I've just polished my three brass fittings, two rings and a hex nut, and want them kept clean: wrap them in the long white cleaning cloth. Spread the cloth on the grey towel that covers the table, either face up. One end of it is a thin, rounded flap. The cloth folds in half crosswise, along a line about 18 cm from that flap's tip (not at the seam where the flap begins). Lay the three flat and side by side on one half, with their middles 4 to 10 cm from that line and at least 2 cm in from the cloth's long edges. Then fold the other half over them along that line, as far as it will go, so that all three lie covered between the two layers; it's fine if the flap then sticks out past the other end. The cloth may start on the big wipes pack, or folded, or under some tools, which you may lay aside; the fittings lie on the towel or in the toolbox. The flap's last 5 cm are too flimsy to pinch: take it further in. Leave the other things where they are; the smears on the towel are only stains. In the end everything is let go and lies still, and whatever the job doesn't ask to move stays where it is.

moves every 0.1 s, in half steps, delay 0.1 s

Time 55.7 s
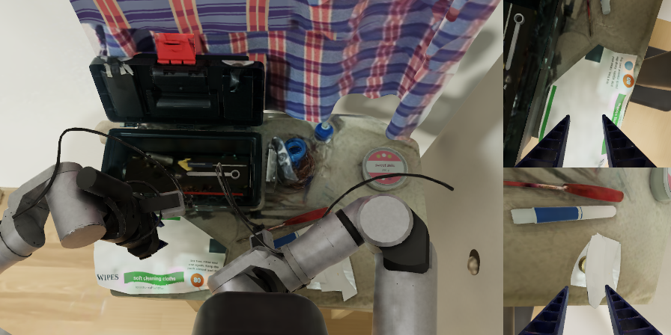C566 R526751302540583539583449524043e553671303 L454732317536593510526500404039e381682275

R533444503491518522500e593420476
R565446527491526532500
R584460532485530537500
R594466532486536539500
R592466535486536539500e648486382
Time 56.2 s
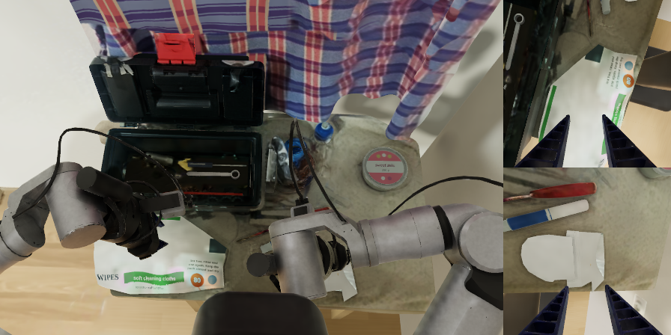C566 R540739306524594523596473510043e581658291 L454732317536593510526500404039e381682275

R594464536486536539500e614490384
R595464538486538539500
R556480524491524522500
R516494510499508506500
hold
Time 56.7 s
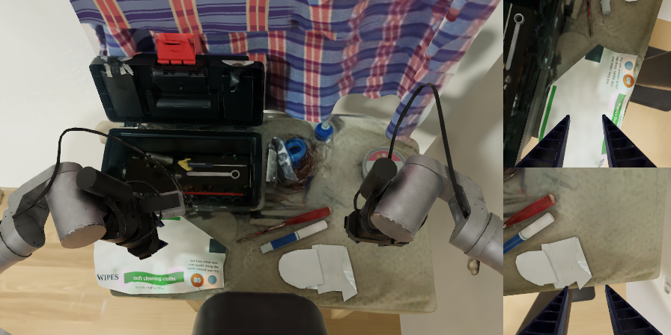C566 R559732313502600509599500487043e605657269 L454732317536593510526500404039e381682275

hold
hold
hold
hold
hold
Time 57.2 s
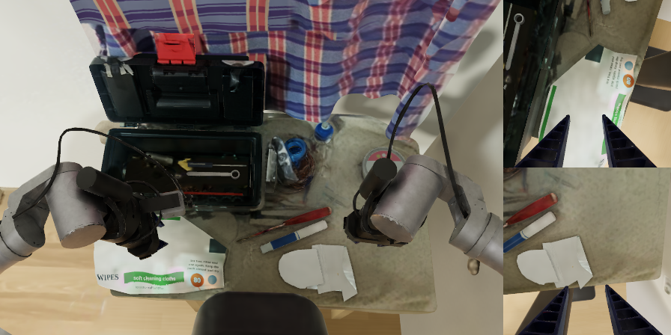C566 R558732313501600509599500487043e605657269 L454732317536593510526500404039e381682275

hold
hold
hold
hold
hold
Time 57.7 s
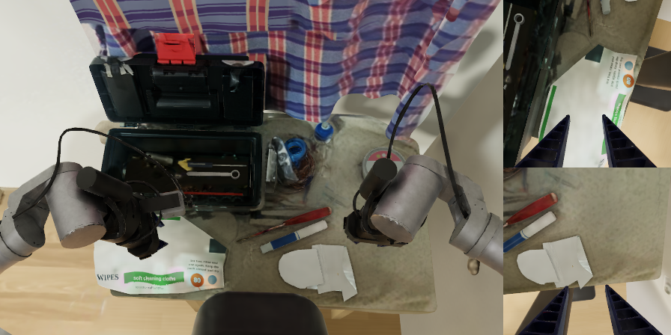C566 R558732313501600509599500487043e605657269 L454732317536593510526500404039e381682275

hold
hold
hold
hold
hold
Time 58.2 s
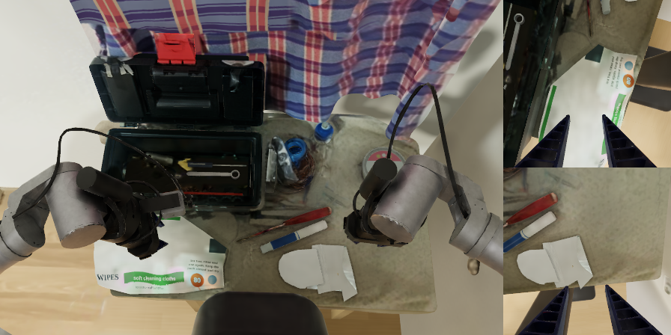C566 R558732313501600509599500487043e605657269 L454732317536593510526500404039e381682275

done
